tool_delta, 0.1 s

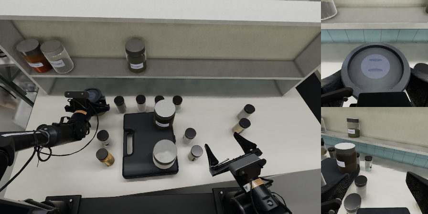R 218 502 170, -32 19 93, 93 -12 35, 100. L -269 579 381, -5 48 88, 100 0 5, 85. Camera 694, 3 86 52, 100 -3 0

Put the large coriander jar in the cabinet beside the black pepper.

R500500500 L502499500500501500459
